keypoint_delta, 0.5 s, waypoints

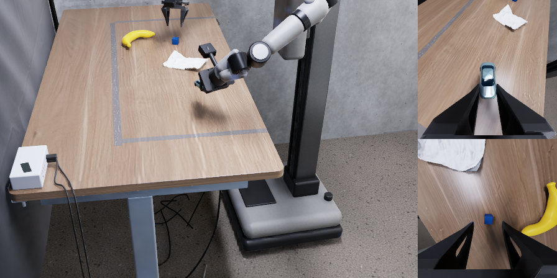R -140 712 1961, -6 97 -25, -98 -1 19, 55. L -8 722 1415, -37 68 63, 86 -1 51, 31. Base. Camera 806, 0 55 84, 100 0 0

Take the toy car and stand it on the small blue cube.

R524489478532461440520467403 L459490680504500495554500534
